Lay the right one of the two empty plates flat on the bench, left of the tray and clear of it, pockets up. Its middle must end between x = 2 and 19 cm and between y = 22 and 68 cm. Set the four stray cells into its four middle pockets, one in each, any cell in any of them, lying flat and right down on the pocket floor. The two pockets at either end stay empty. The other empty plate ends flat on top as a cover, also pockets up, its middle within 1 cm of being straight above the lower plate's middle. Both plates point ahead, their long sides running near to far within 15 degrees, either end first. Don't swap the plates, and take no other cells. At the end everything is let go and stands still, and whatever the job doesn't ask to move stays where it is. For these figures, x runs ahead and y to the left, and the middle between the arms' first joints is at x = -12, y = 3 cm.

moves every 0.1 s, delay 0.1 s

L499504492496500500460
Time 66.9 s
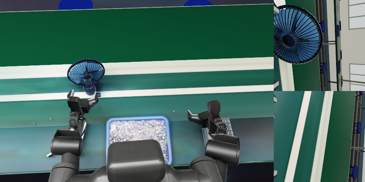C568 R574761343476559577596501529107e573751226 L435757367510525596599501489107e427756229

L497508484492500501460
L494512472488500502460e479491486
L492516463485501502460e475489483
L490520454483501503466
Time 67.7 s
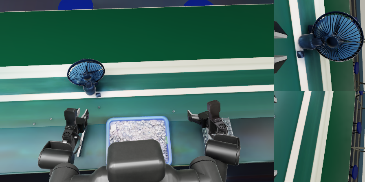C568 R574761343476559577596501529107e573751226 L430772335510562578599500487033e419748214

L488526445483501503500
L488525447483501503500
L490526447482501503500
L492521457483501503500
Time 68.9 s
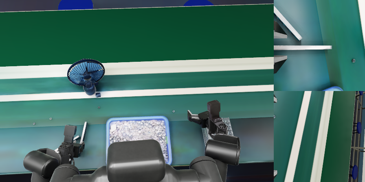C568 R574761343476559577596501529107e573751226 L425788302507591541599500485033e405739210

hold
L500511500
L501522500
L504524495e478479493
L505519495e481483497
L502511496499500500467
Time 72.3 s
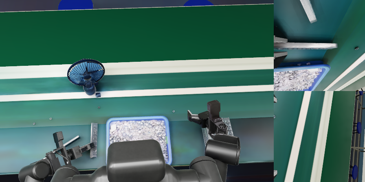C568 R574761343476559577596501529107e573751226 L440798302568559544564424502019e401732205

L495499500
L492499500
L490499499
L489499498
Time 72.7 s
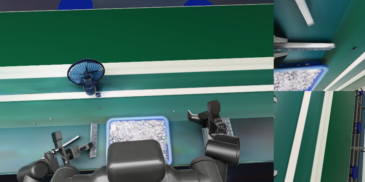C568 R574761343476559577596501529107e573751226 L437797302568558544564424502019e400732206

L491494498
L493490499
L498490504501505504500
L502492510501510509500
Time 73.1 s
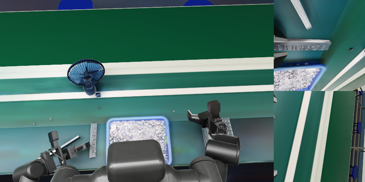C568 R574761343476559577596501529107e573751226 L434795302568560543566425501019e397731209

L507491525504516514506
L511490537506520517506
L514490553508522518505
L516491563509523518500
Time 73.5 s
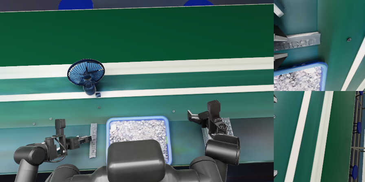C568 R574761343476559577596501529107e573751226 L438792315562573530579442478024e388732227

L516494568511523517500
L516496567512523516500
L517501563513523515500
L517505561515524514500
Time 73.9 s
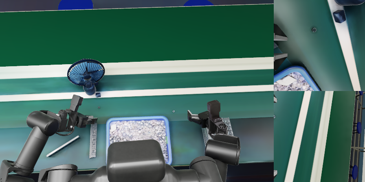C568 R574761343476559577596501529107e573751226 L443792342551582525577468445025e384732257

L515511547516524512500
L511515534516523512500
L506517517512519509500
L505514508509515506500
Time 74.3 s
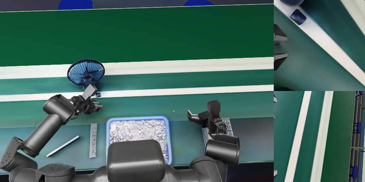C568 R574761343476559577596501529107e573751226 L448797358547584528558495419025e385729272

L500509502505508503500
L501504499
hold
hold
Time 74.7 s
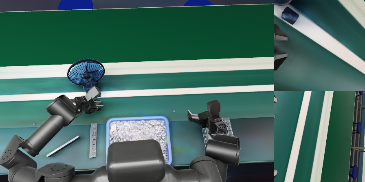C568 R574761343476559577596501529107e573751226 L448799358547584529553500415025e385729273

hold
L499503497
L497505496
L496506495
L497504497
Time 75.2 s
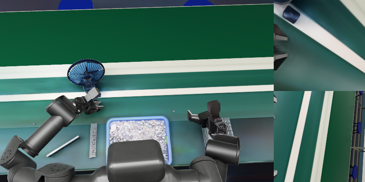C568 R574761343476559577596501529107e573751226 L447800357547583529552500415025e384729272

L499503498
L499502499
L499503500
L499503500
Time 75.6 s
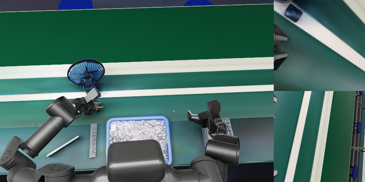C568 R574761343476559577596501529107e573751226 L447801357547584529552500415025e384729271

L500503499
L501503499
L501503499
L501503499
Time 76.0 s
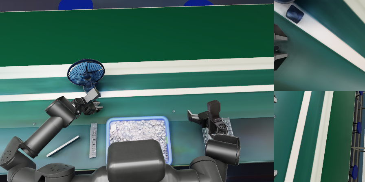C568 R574761343476559577596501529107e573751226 L447801357547584529552500415025e384729271

L501504499
L500500500
L500500500
hold
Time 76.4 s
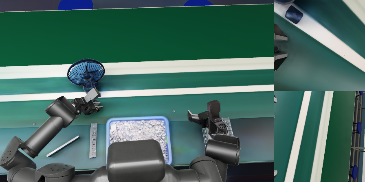C568 R574761343476559577596501529107e573751226 L446801358547584529552500415025e384729272

hold
hold
R496507501498497499460 L503501499
R492513503497493499460 L504500497
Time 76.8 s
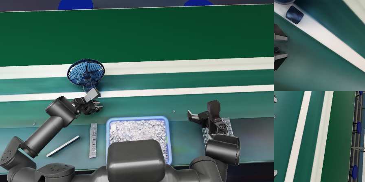C568 R573762343476560576595501530099e575750227 L447801358547584529552500415025e384729272

R486525505495489498460 L504500498501500500482
R482533507493487497460 L503500498501500500482
R475542508492485496471e528493515 L501501499500500500488
R472546510493485496483e525494519
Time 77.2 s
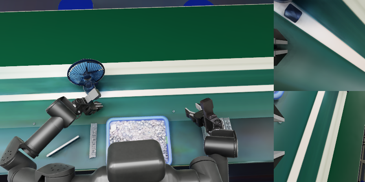C568 R566774346466567566589500546043e582749231 L448801357546583530552501415011e384729271

R471548509493485496495 L499497497
R471546510493486496500 L498494495
R475537509494486495500 L493488486500500500505
R478530508494485494500 L488483479
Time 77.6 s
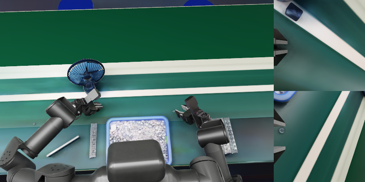C568 R555793349458575551578501563038e590747240 L447799355547583529552500415011e381726268

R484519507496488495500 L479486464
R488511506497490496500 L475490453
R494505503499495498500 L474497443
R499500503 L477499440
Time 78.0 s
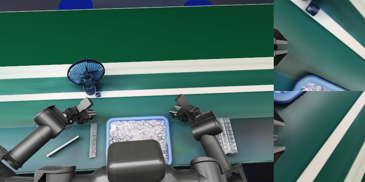C568 R550798350456580541568500573038e594746248 L438794338547583531553501415009e372714258

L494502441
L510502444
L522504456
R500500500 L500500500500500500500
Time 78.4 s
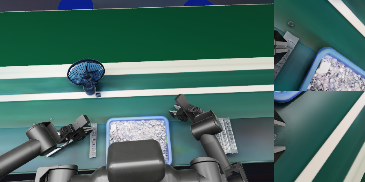C568 R550798350456580541568500573038e594746249 L439794318546584530553502415006e366699252

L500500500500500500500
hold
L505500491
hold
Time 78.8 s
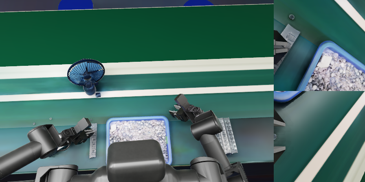C568 R550798351456580541569500573038e594746249 L439794318546584530553502415006e366698252

hold
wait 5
L499500506500492500519
L498500512500484500519
L499499520500475499514
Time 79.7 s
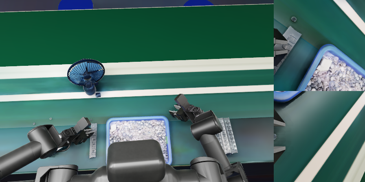C568 R550798351456580542569500573038e594746249 L438795320541584535563502422022e367701251

L499498527499468499500
L498501533499467499500
L498502539501467499500
L497506533501466499500
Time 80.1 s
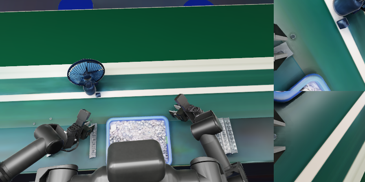C568 R550798351456580542569500573038e594746249 L436796332520584550592502460025e372715250

L499509525501466498500
L500509515500472498500
L501507509500478498500
L500504505500489499500
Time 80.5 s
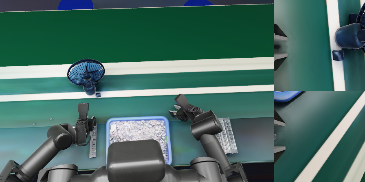C568 R550798351456580542569500573038e594746249 L435798340499584555600501501025e382731248

L502502501500497498500
hold
hold
hold
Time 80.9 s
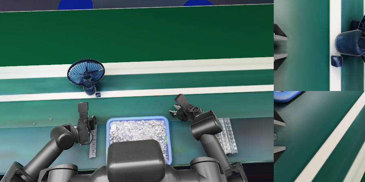C568 R550798351456580542569500573038e594746249 L435799340499584554600500503025e384734247

hold
L500502500
L500505498
L500505498
L501504498
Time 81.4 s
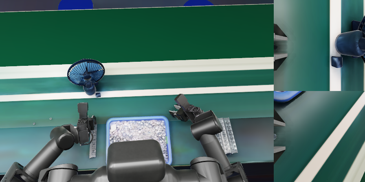C568 R550798351456580542569500573038e594746249 L435800340499584555600500503025e384734247

L501503499
L501503499
L501503499
L501503500
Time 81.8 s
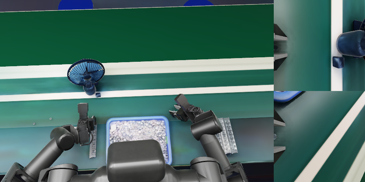C568 R550798351456580542569500573038e594746249 L435801339499584555600500503025e384734247

L501503499
L501503499
L500500500
hold
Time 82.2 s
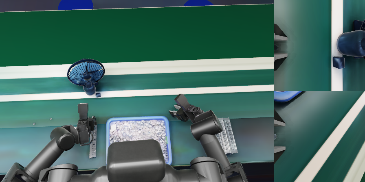C568 R550798351456580542569500573038e594746249 L435801340499584555600499503025e384735247

hold
hold
L500500500500500500482
L500500500500500500482
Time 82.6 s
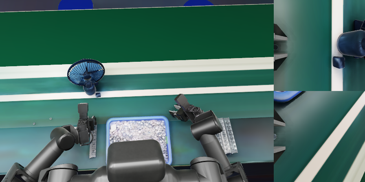C568 R550798351456580542569500573038e594746249 L435801340499584555600499503020e384735247

L500500500500500500488
hold
L500497499500507500500
L500494497500513500500
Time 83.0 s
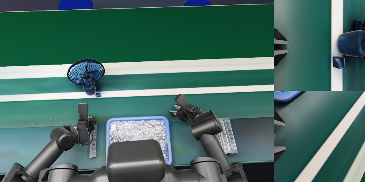C568 R550798351456580542569500573038e594746249 L435801339502584554600498500011e382732247

L496486492500521501505
L495479488501526501500
L491483473501527502500
L493491457501528502500
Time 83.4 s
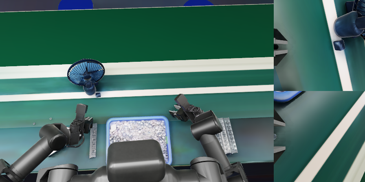C568 R550798351456580542569500573038e594746249 L434794334520583552594499466011e373717248

L508499452499529502500
L522503453498529502500
L525504465499528500500
L520507473499528500500
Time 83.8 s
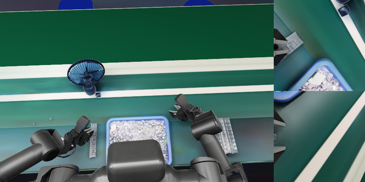C568 R550798351456580542569500573038e594746249 L441794317538584539572500430011e367702249

L512507484500522500500
L508504492501517500500
L503502498501509500500
hold
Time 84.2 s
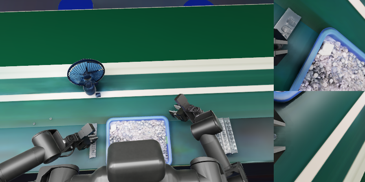C568 R550798351456580542569500573038e594746249 L444797311546584528552500414011e367702249

hold
hold
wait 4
R500502500500500500484
R500505500500500500484
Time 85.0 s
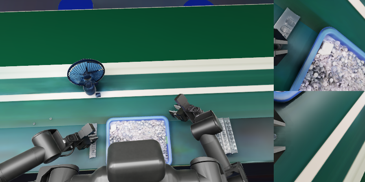C568 R550798351456580542569499573033e594746249 L444797312546584528552500414011e367702249

R500505500499500500489
R500505499
R500503500
R500501502
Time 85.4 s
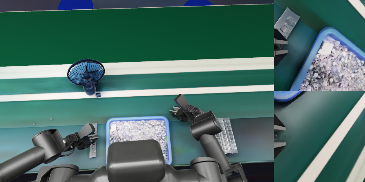C568 R550800350456580541569500573022e593746249 L444797312546584528552500414011e367702249

R500501502
R500501502
R500501502
R500501502
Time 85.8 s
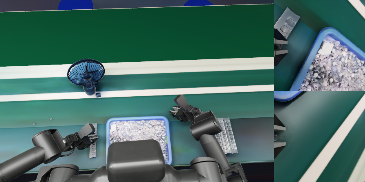C568 R550801350456580541569500573022e593746249 L444797312546584528552501414011e367702249

R500500500
hold
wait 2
R500500501 L501503500
R499500501 L501506500
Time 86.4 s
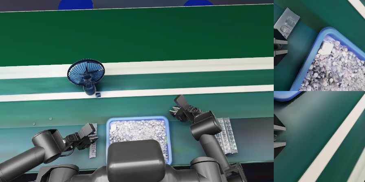C568 R550801350456580541568500573022e593746249 L444797312547584529551501414011e367703248

R499500501500500500485 L500504500499500500514
R499500501500500500485 L499501500499500500505
R499500501500500500490
hold
